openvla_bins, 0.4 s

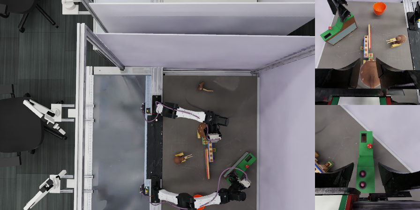R 573 490 1846, 61 -61 51, 72 69 -4, 83. L 364 228 1786, 7 90 43, -100 8 1, 48. Camera 2009, -3 -2 -100

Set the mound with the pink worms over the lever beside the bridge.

131 127 134 128 129 128 237 128 128 128 128 128 128 138
